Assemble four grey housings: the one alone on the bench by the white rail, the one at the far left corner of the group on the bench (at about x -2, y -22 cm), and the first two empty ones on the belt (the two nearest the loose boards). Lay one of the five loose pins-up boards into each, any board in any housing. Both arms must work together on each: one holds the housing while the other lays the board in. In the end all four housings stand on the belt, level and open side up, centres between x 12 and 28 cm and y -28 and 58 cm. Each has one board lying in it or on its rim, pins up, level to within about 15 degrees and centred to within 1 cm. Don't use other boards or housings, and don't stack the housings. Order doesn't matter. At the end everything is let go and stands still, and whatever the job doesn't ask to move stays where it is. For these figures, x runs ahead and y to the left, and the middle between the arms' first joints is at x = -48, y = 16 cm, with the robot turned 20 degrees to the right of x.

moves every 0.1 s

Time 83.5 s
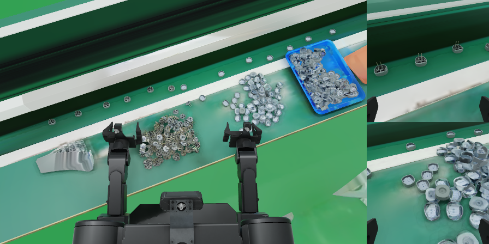C569 R556792359500539592600502499099e566787239 L440787359500534594600501500100e430787238

R499500506494495497495 L508499501498507502495
R499497513489490495495 L517498502496515505495
R501490521490487493492 L518494504496518507492
R503489524491487492492 L516492506497517507492
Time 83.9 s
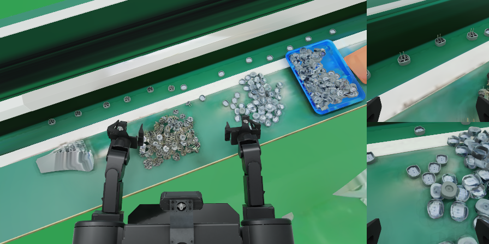C569 R555793362491554583599496513090e574785247 L446787359515540590598505481091e422785241

R501495520489487493492 L518493505497518506492
R501498519487487493492 L519495504496518506492
R502496520488487493492 L516497505496517507492
R502495521489488493492 L517498505496518507492
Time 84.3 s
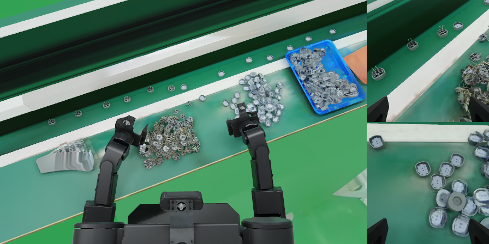C569 R554793368482570569594492533077e583780262 L455784360535546582589510456077e413782250

R502497520488488492492 L516499504495518507492
R502499519487487493492 L515499505495517507492
R503498520487488493492 L516499505496517507492
R505498520487489492492 L516500504495517507492
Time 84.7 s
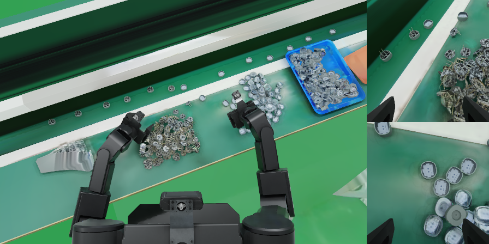C569 R553793373478584550585492551065e588773277 L464783361550554567575512434064e407777261

R503498520487488493492 L514501504495517507492
R503498520487488493492 L514501505495517507492
R505499520487489493492e514464543 L514501505495516507492
R504500519487489493492e513460544 L515501506495516507492
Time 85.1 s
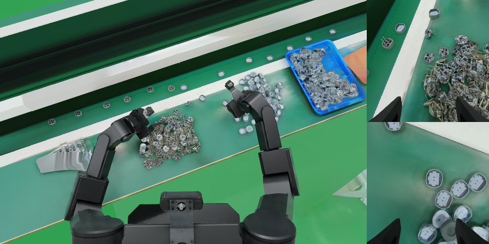C569 R550792379477592532575497566053e591764292 L471782362559562552558513419053e404772273

R505510520488489491492 L515502505495517507492
R498518523489491494492 L513502505495517507492
R493525518492496497492 L512502505494516507492
R485526513496500500495e488487521 L512503506494516507492
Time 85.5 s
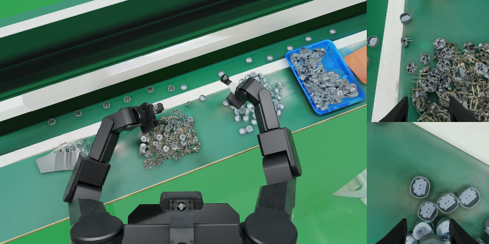C569 R550798387483597517566499575040e589753306 L479781362565570529531510405038e405764289

R490515505e496490511 L514502506495516507492
R500507500 L517502506495516507492
R501496504 L521501504494517506492
R501494505 L521501504494517506493
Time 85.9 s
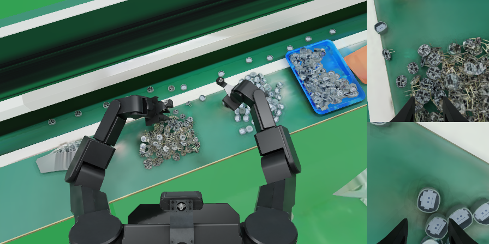C569 R548803386483597515566500575039e588752308 L486781363563577508506506400025e408756303

R501495505 L517508505495513505500
R501495504e505490505 L515514504496509504500
R501496503e506490505 L512517501496507503500
R506499501 L508514500497505503500
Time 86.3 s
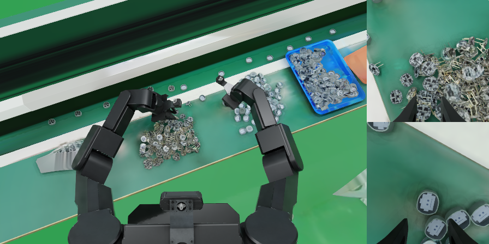C569 R548802387483597515566500575039e589750309 L491785364560580496493501400023e415751311

R503499501 L505510502
L503508502
L503508499
L504509498
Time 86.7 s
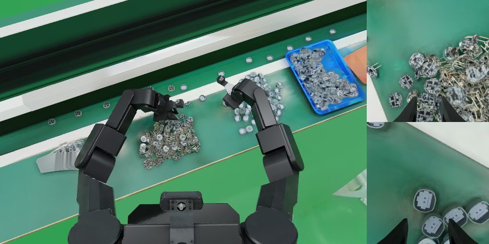C569 R548802387483597515566500575039e590749309 L492787365559581496491501400023e417751312

Re506491503 L504509499e501498502
Re506490504 L504510498e501499501
R505499500 L499510498
L498505500
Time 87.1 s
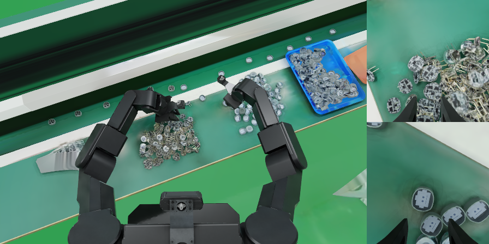C569 R549801387483597515566500575039e591747310 L494789365560580495492500400023e417751312

R498501499 L498503499
R498502499 L498503499
R498501499 L498503499
R499501499 L499502500
L499502500
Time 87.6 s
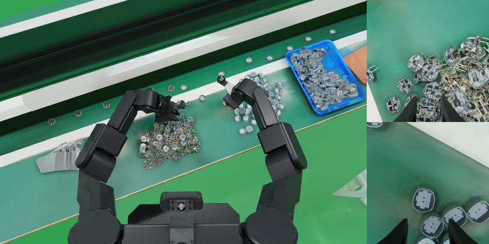C569 R548802387483597515566500575039e591747310 L494790365559580495492500400023e417751312

L499502500
hold
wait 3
R495503501 L500506497500502500500
R490507502 L500512494500503500500
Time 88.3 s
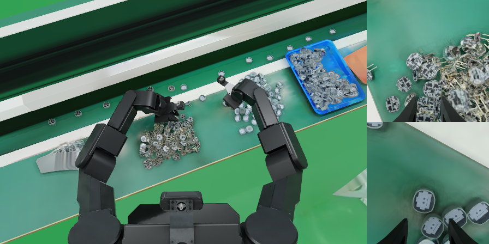C569 R548802388483597516567500575039e591747310 L493791364558581495490501401023e418751312

R489511503 L502513496
R490512503 L506513496
R491512503 L508511497
R494507502 L505505499e500497502
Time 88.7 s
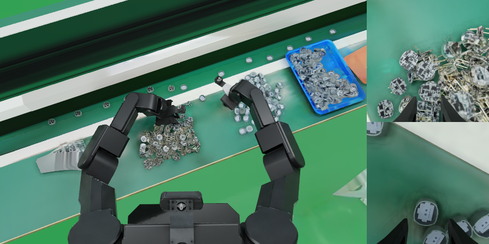C569 R546805388483597516567499575039e589747311 L494796363559581494489501401023e419752312

R497504502 L504504499e498495503
R497503501e498495505 L500507498
R496503501e498495505 L497504504
R499502500 L497503504
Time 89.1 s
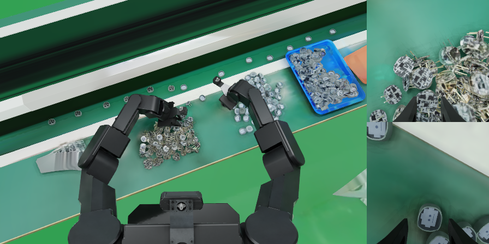C569 R545806389482597516566500575039e588746312 L496799362559580493488500401023e420752312

L499502503
L500502502
Le497495503
Le497495503
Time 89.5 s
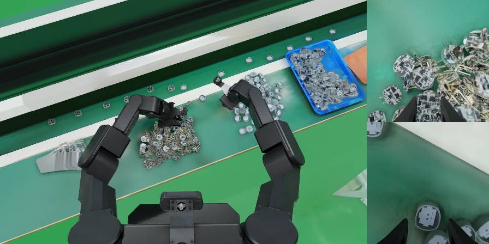C569 R545806389483597515566500575039e588746312 L496800362559581493488500401023e420752312

L499498501
L497496503
L497496503
L498496503
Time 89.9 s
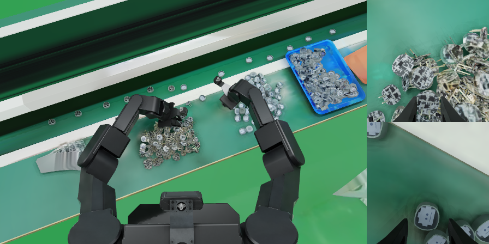C569 R546806389483597516566500575039e588746312 L496800363559581493488500401023e419751313

L499497502
L500498501
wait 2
R498503501
R496506502
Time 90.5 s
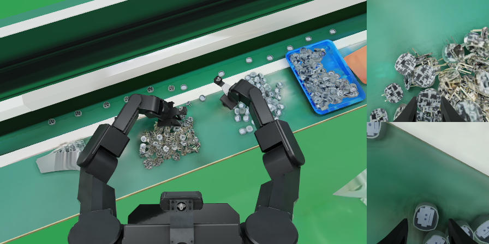C569 R546806389483597516567500574039e588746313 L495800363559581493489500401023e419751313

R494508502
R491509501
R492508501
R494506500
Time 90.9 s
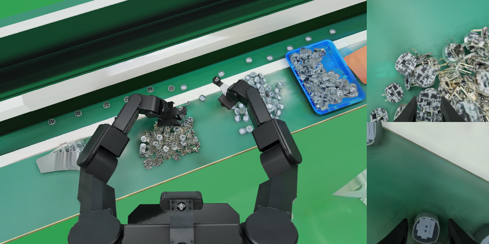C569 R544809390483597516567500574039e586746314 L495800363559581493489500401023e419751313

R497503500 Le497495502
R497502500 Le497495502
R497502499500498499495 L498501500501501501495
R496502499500498499495 L501501499500500500495
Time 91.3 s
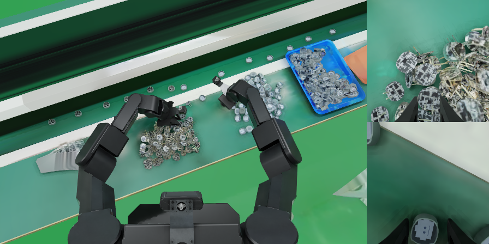C569 R544809390483597516567500574037e586746314 L495800363559581494489500401021e418750314

R496501499500499500492 L502501499500500500492
R496501499500499500492 L502500498500500499493
R498500499500499500492 L502500498500500499494
R499501500500500500494 L502500499
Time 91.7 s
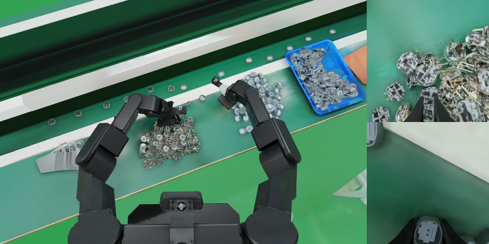C569 R544809390483597516566500575025e585746314 L495800363559581494489500401010e418750314

hold
hold
hold
R500500500500500500506
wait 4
R500489499 L500490500
R499478499500502500500 L500479500
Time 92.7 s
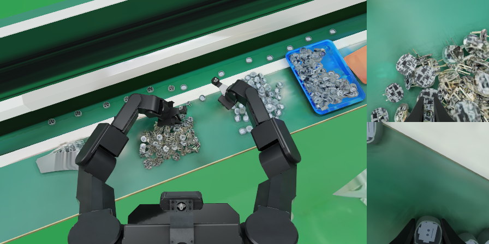C569 R544809389485598514567500574025e585746314 L496798363559580493490499401010e418749314

R493476498501510501500 L500475502500500497500
R489480497503516502500 L499474506501498494500
R485490490502517503500 L499482510500496488500
R485500485500518502500 L500489511499495483500
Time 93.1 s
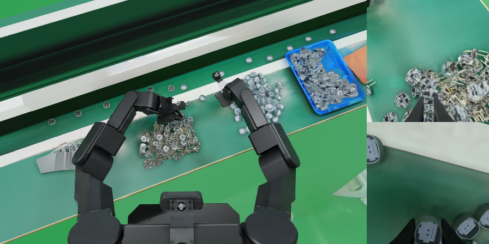C569 R542803389490598518584498555025e585750311 L498788364570571494491501400010e416749313

R482498488501518503500e495515490 L498498513498492483500
R478493491502517503500e493511494 L498506510496492484500
R482494490502515501500 L500507508495493483500e500508494
R481498489502516501500 L501504511495493483500e502505497
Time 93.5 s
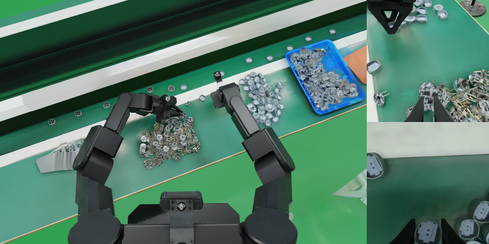C569 R538801387496597523596497529025e582754309 L498787368586551500499501400010e415752310

R479504486500517502500 L500505511496493484500
R480505488500517503500e486510498 L501504511495492483500
R487508493501510503500e493504500 L504505508495493482500
R494513495 L504506509495494483500
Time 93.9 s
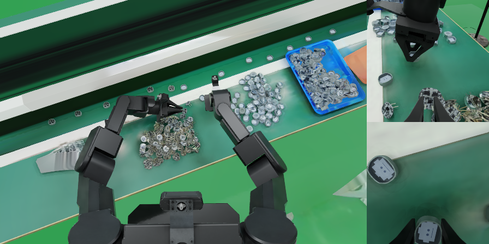C569 R532804384499597525599498510025e577758308 L498786372596528506507497400010e416753310

R499513497 L502506506496496490500
R500516495 L501507503497498498500
R500514494 L502503501
R500510494e502499500 L502502501
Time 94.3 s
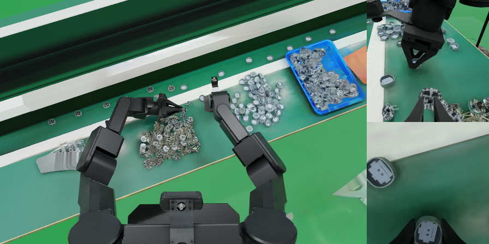C569 R532807384498597525599499510025e576759308 L498787373597523507509494401010e418754310

R500506495498500501516e503498500 L503502501
R504503497499500499516 L503502501
R505501499499501500511 L502501501
R504501499
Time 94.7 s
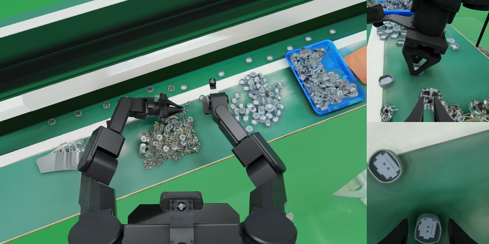C569 R530808382498597524599499511039e576759308 L498788373597523507509493401010e418754310

R504501500
R504501500
R505488499501497501500
R505474499503494502500
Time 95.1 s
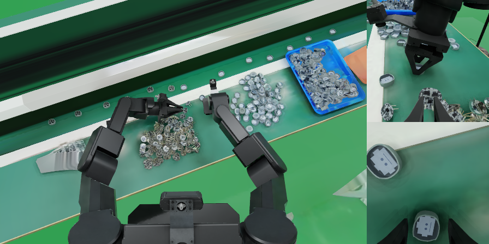C569 R532807381497598522599500513039e578758308 L498788374597523508509493401010e418754310

R506472502507488504500
R500477503510483507500
R503484501510483508500 Le495496502
R505488499509484508500e529490490 Le495495502
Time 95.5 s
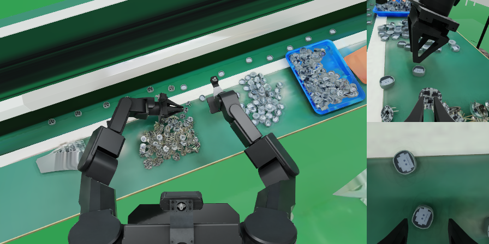C569 R532800383481593531593507535039e587755305 L499788373597522508509493401010e418754310

R507495496508484506500e527490490 L498501499
R507496496508482504500 L495499502
R502495496507482506500 L495498502
R504497496507483506500 L497498501
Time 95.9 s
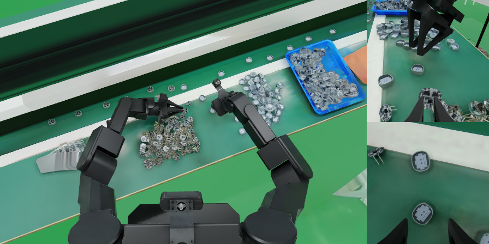C569 R532797382464587534579510560039e596752302 L498788373597523508510493401010e418753311

R508500498507485505511
R512502499506486504511 L502499500
R510503498506485505507
R509500500506484505500
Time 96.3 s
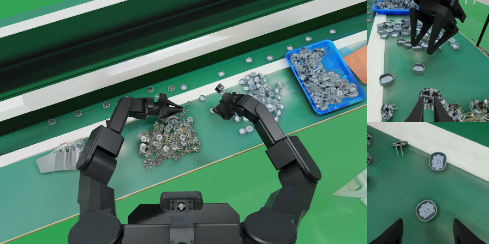C569 R533797380447579531561510579049e601749301 L498788374597523508510493401010e418753311

R511499502506485504500
R512499503507485504500
R512501502507485504500
R512502502506485504500
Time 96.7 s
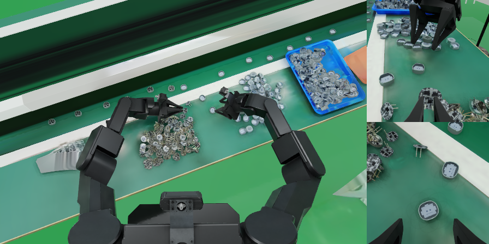C569 R535796379433570524538505592049e602744304 L498788374597523508510493401010e418753311

R512501502506485504500
R510499503506486505500
R503503504503493502500 Le497496501
R497507505 Le496496501
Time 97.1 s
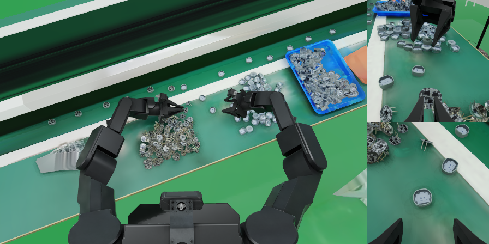C569 R540796380427566519525499597049e602739307 L499788373597522508510492401010e418752311

R487508500 L497502499
R486509500 L496500501
R490508500
R492509500
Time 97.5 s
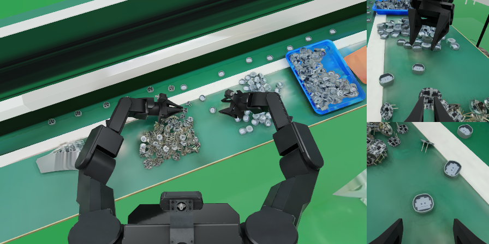C569 R538798380427565519524500597049e600740309 L498788374597523508510492401010e417752311

R492507500
R492505499
R493503499
R494502499
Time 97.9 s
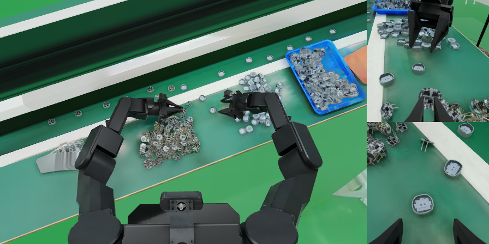C569 R537800381427565519525500597049e599740309 L498788374597523508510493401010e417752311

R494502499
R494502499
R494502499
R495502499
R497501500
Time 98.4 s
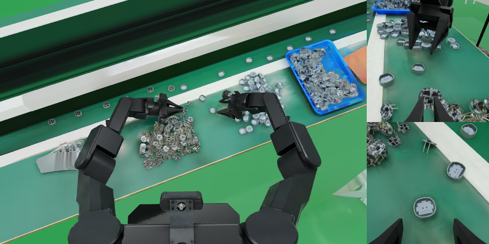C569 R536800380426565518524500597049e598741309 L498788374597523508510493401010e417752311

R500500500
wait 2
R493503499
R487506499
R486507497
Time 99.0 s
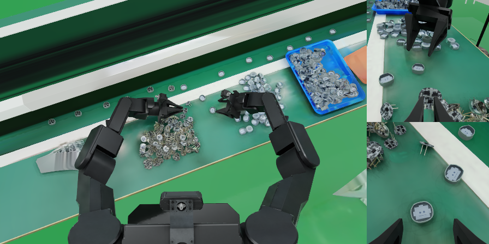C569 R534801381427565519525499597049e597741310 L498788374597523508510493401010e417752311

R489507497
R494511498
R495514499
R494515499
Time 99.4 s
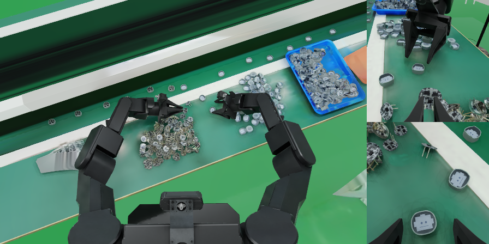C569 R531803381427565519524499597049e595742311 L498788374597523508510493401010e417752311

R493513499
R496510499
R497508499
R499506499
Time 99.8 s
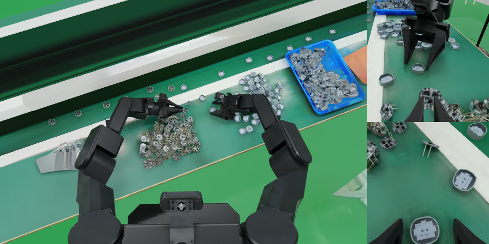C569 R529807382426565519524499597049e592743312 L498788374597523508510493401010e417752311

R499505499
R499503499
R499503499
R500502499500500500495
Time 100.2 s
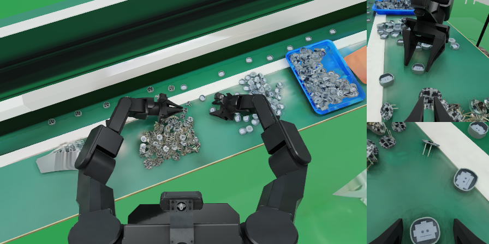C569 R529807382426565519524499597048e592743312 L498788374597523508510493401010e417752311

R500502499500500500495
R500501499500500500492
R500501499500500500492
R500501499500500500492
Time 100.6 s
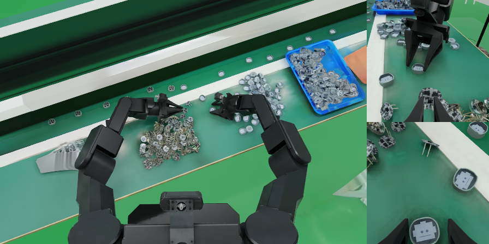C569 R529807382426565519524499597037e592743312 L498788374597523508510493401010e417752311

R500501499499499500492
R500501499499499500492
R500501500500500500492
R499499501500500500493
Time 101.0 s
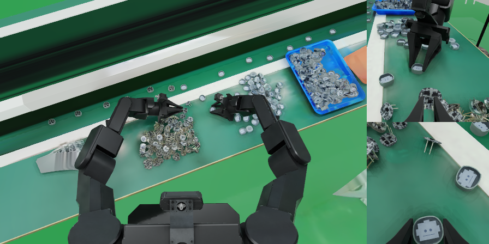C569 R529808381426565518523500597028e591743313 L498788374597523508510493401010e417752311

R499498501500500500495
R499498501500500501495
R499499500500500501506
hold
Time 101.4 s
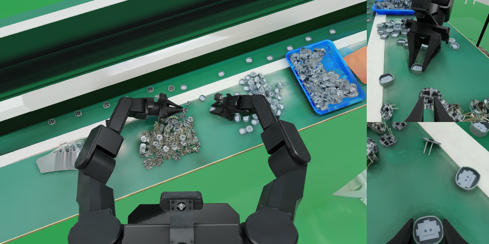C569 R529808381426565518523500597028e591743313 L498788374597523508510493401010e417752311

hold
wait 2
R500490500
R501481500
R498473499502500497500
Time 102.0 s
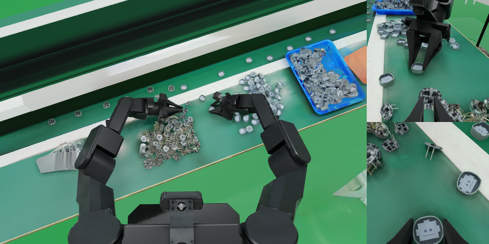C569 R528806381427566517524502597028e591743313 L498788374597523508510493401010e417752311

R496469497503500494500
R491474491504499490500
R485481486504498486500
R479483482504497486500
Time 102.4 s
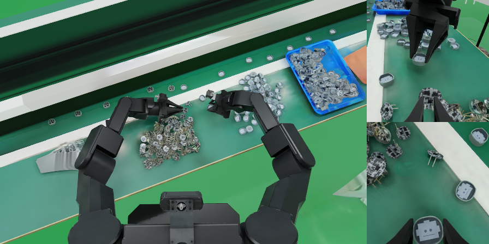C569 R525798379442579520525494597028e595744310 L498788374597523508510493401010e417752311

R478483483504496486500
R479484482504497485500
R478485482503497485500e491505503
R480487486502496493500
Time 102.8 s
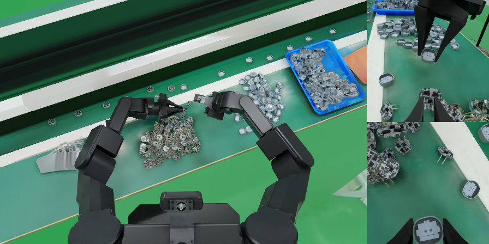C569 R520793375461589522522486596028e594744310 L498788374597523508510493401010e417752311

R482492492502496501500 L508501500501500500500
R496498496 L514502500502500500500
R501500497 L517502498
R501500497 L519502496501502500500
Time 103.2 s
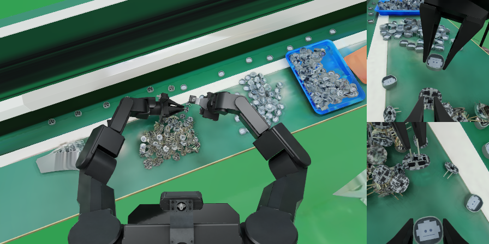C569 R517792374460589522520485597028e592745311 L500788375597523510511495401010e418752312

R501500497 L517501495
R501500498 L514501495
R502500499 L514500495
R503499500 L515500495
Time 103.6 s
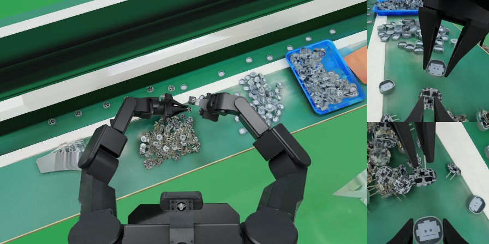C569 R516792373459589522520485597028e592745310 L503788375597524509511496401010e419752312

R502500500 L516499495
L513501495
L510501494
L508502495
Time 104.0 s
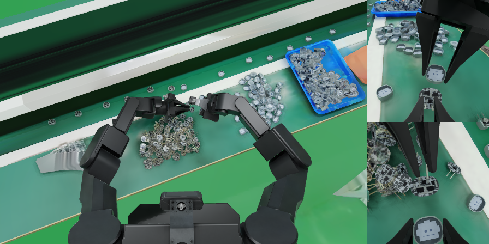C569 R517792373459589522520485597028e593745310 L506788374597524509510496401010e421753312

L507503495
L506504495
L506504495
L505503496
